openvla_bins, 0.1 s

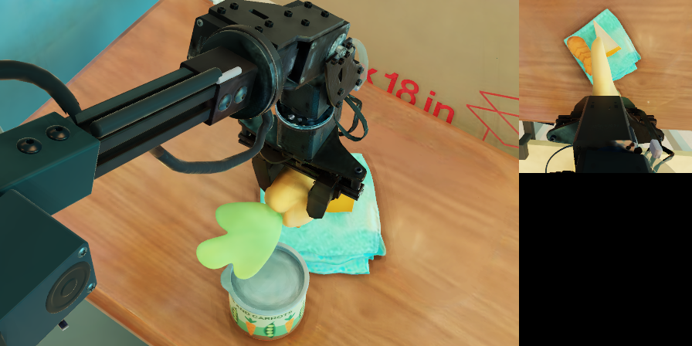R 28 11 584, -1 57 82, 85 43 -29, 30. Camera 606, 0 -56 -83

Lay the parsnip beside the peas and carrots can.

135 137 125 127 128 128 0
